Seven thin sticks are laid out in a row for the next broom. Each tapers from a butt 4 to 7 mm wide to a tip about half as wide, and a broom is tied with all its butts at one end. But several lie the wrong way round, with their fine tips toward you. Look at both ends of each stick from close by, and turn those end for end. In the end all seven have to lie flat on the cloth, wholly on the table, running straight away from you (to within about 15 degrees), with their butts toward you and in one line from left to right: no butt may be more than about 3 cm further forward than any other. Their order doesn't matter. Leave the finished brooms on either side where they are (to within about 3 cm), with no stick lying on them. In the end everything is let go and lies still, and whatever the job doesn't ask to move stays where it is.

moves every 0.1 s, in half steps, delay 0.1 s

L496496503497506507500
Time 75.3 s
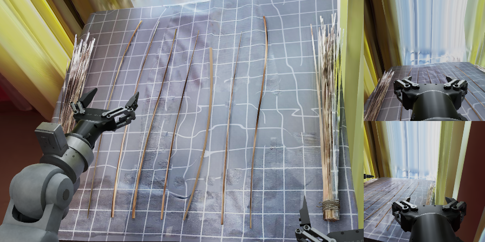C554 R519673329498524597600500502102e519623171 L418680401527528592596500472102e377669245

L492492503494514511500
L487478510492522517500e410478551
L483476510491526522500e394468564
L484472512491526523500
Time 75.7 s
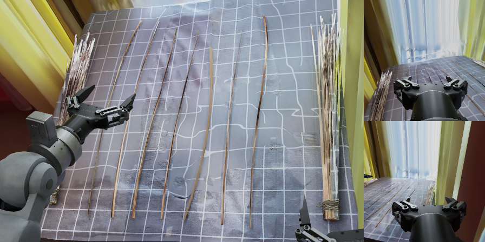C554 R519673329498524597600500502102e519623171 L416679402534537587592507461102e366666251

L485476510489526522500
L483476510489528522500e402440577
L480480513489526522500e389414583
L479484511487526524500
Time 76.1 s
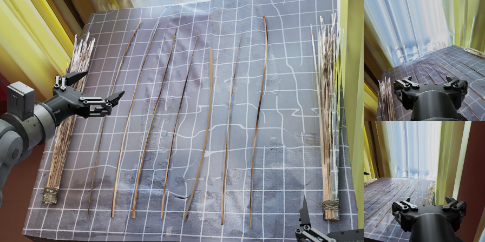C554 R519673329498524597600500502102e519623171 L413674404543549576580517443102e347655266

L481486509487528524500
L477484511487528524500
L479486509487526522500e442388577
L475484512489524524500
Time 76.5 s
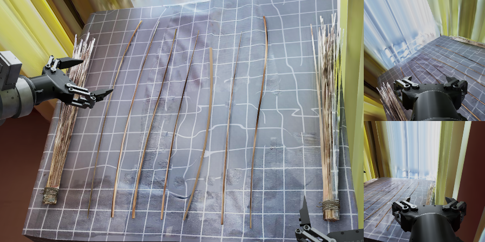C554 R519673329498524597600500502102e519623171 L410670405548563561564522426102e329634283

L477486511487526524500
L477484511487526524500
L474480516489524524500
L478482513487526522500
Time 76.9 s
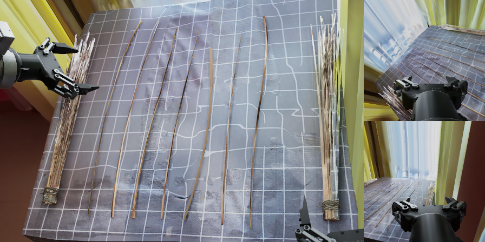C554 R519673329498524597600500502102e519623171 L407667406547576546544525414102e326620296

L480482515487526520500
L480482515489524520500
L482482513489524522500e523462563
L484480512487526522500e528456565
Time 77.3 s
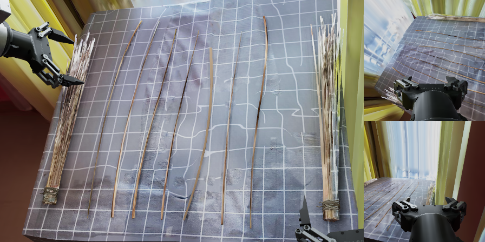C554 R519673329498524597600500502102e519623171 L403664408541586530522522405102e330614309

L480480515487526522500
L480482513487526522500
L480482513487526522500
L482480513489526522500e526400551
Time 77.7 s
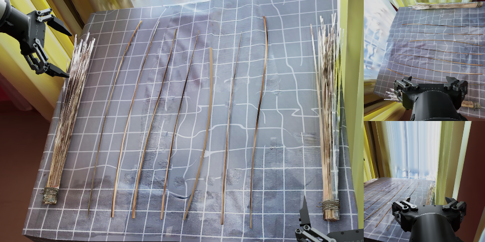C554 R519673329498524597600500502102e519623171 L399660410531594514499515401102e336605322

L474480514489524524500
L479488511494512515500
L489496506497502505500
L494504499
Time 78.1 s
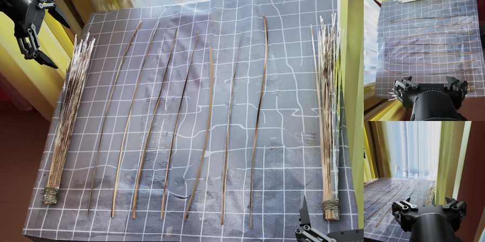C554 R519673329498524597600500502102e519623171 L397656412521598505485508402102e341590329

hold
hold
hold
L502510498502510502460
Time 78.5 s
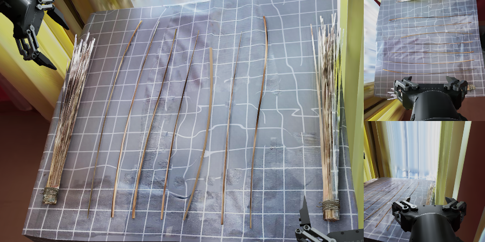C554 R519673329498524597600500502102e519623171 L396657412521598504485508401102e341590329

L499522494503520504460
L499538490503530506460
L496548488503536508460e502486502
L498552488503538508465e503480504
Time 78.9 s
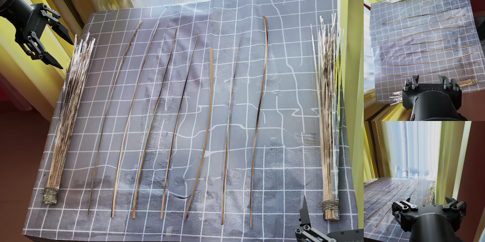C554 R519673329498524597600500502102e519623171 L396662411519598503469509405055e341590329

L496546488503538508477
L498546488503538508491
L498550488501538508500
L500552484501538506500
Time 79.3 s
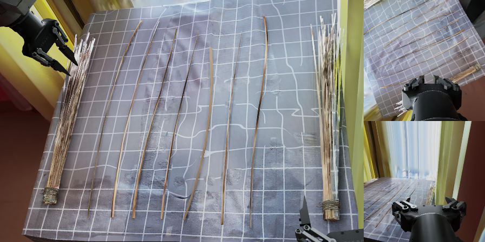C554 R519673329498524597600500502102e519623171 L395671409514599501444509418026e341588330

L498550486501538504500e507488507
L496550484501538506500e507484507
L494546489501538506500
L498546488499540504500
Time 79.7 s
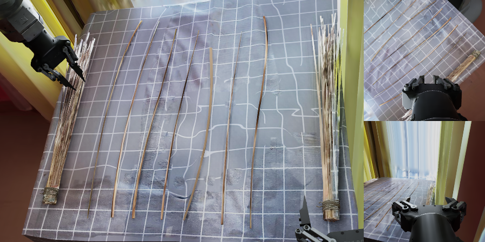C554 R519673329498524597600500502102e519623171 L394680407511599498423507437026e343588331

L498550486499538504500
L496550486499538504500
L498550486499538504500e514502512
L498550488499538504500e516502514
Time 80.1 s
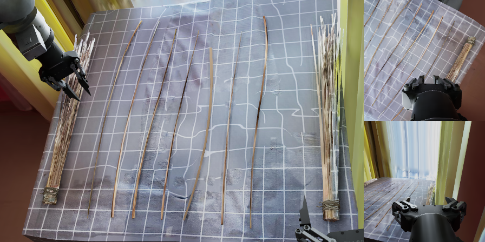C554 R519673329498524597600500502102e519623171 L394690405507600495408504461026e345590333

L495548491499538504500
L497528494498522502500
L499528492496518503500
L499528496498524502500
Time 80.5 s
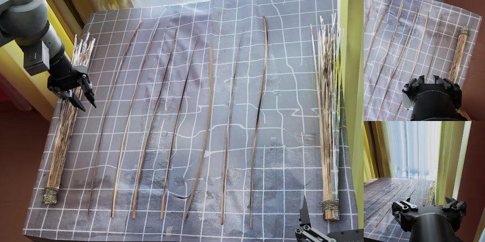C554 R519673329498524597600500502102e519623171 L393697403503600493402502482026e349588336

L495530495498524502500
L480514499499516506500e605374543
L470510500499512506500e604410533
L476510503499512506500
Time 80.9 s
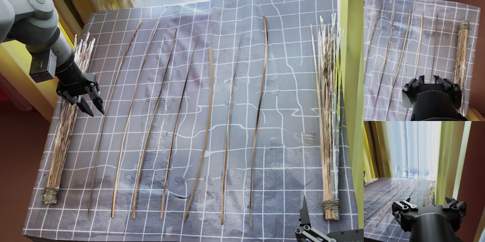C554 R519673329498524597600500502102e519623171 L396702402503600492400503495026e364570343

L484516498499514504500
L492516499498514502500
L492514499498512502500
L494512501501512504500e523504507
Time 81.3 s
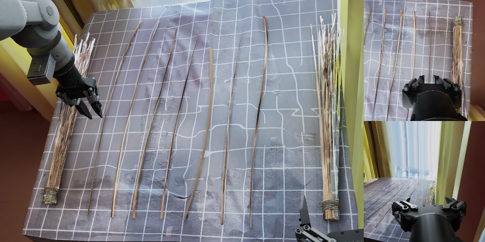C554 R519673329498524597600500502102e519623171 L394705402501600491400501504026e378563347

L494510499500506502500e508504503
L501508496
L500504498
hold
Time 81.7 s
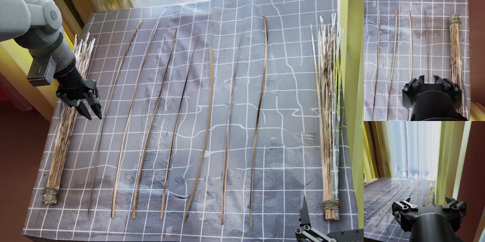C554 R519673329498524597600500502102e519623171 L393706402499600491400500508026e381563348

hold
L502504498
hold
hold
hold
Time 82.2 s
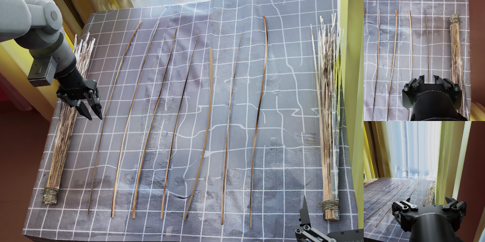C554 R519673329498524597600500502102e519623171 L393706402499600491400500508026e381564348

hold
L500506500
L500512500
L500512500
L500510502e521506507
L500512502498502500500e525506506
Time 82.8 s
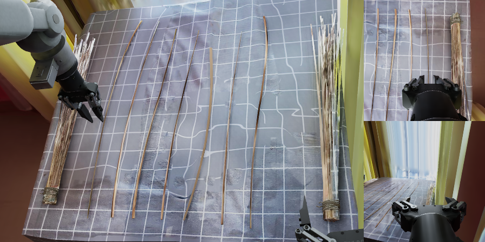C554 R519673329498524597600500502102e519623171 L393709402499600491400500508026e382565348

L496510501
L494512501
L498512502
L500512500
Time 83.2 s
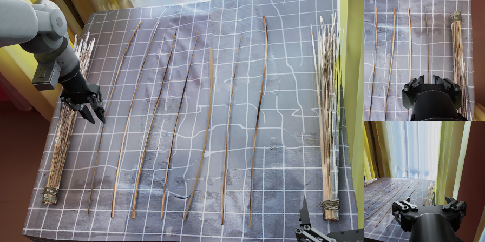C554 R519673329498524597600500502102e519623171 L393711402499599490400500509026e385567349

L500510502e517506504
L500512502e519506505
L498510500
L496510501
